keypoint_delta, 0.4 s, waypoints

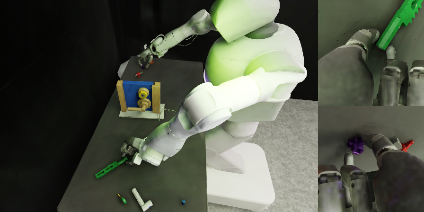R -119 808 1219, -15 99 -8, 72 5 -69, 32, tips -52 -70 199, -48 -109 198, -29 -73 101, -9 -76 96, 11 -84 87. L -162 815 437, -63 71 -32, -54 -11 83, 27, tips -44 79 195, -45 114 195, -23 80 98, -2 81 92, 15 86 84. Camera 826, 0 72 70, 100 0 0

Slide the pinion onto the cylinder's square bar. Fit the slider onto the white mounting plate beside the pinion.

R500500500523502478477498522t505490496i503508497 L500501500515502479486496523t503506497i502493497m500500500
